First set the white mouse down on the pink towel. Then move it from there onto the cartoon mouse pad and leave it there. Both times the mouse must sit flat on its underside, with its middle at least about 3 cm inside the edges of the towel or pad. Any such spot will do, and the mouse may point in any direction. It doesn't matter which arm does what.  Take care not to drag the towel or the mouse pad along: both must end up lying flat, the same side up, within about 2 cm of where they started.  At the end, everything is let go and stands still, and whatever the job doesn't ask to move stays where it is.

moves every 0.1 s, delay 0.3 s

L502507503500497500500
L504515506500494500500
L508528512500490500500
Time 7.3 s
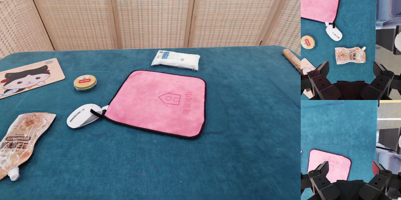C542 R557510304500600503497503400085e556428183 L435514305498600498493498400085e431427189

L510536516500486500500
L513543519501484500500
L514547521501482500500
L515550521501481500500
L514550522501482499500
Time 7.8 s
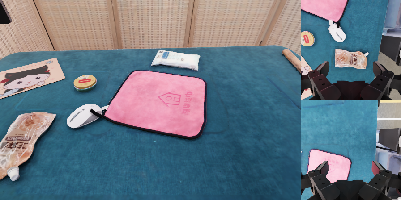C542 R557510304500600503497503400085e556428183 L438526310498600498511498401085e432424198

L514549521501482499500
L513549520501482500500
L512544518500484500500
L510540517500485500500
L505530512500488500500
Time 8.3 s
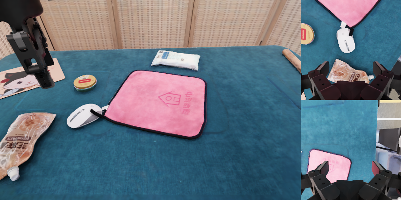C542 R557510304500600503497503400085e556428183 L446551320500600499544499410085e435420224

L503524508501491501500
L502515503501494500500
L501510501500497500500
L500505500
hold
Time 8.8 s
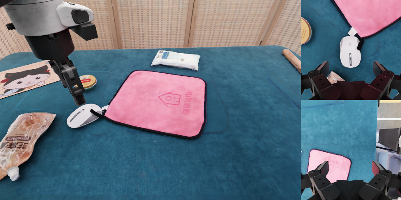C542 R557510304500600503497503400085e556428183 L450569326500600500564500423085e435423246

hold
hold
hold
hold
hold
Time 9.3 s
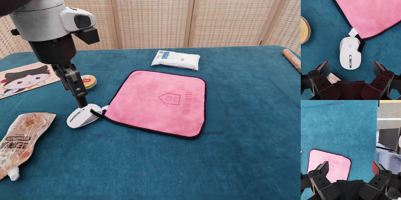C542 R557510304500600503497503400085e556428183 L450570326500600499565499424085e435425250

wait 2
L499510500
L498521499
L498532500
L498534500501499500500
L499525501
L500517501
L500508502
L500505501
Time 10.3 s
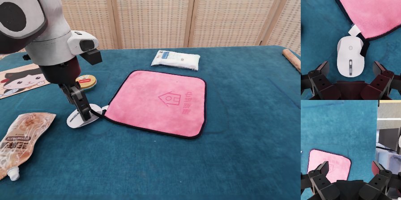C542 R557510304500600503497503400085e556428183 L449585325500600499566499424085e434429260

L500503500500500500460
L500501500500500500460
L500500500500500500460
L500500500500500500460
L500500500500500500460
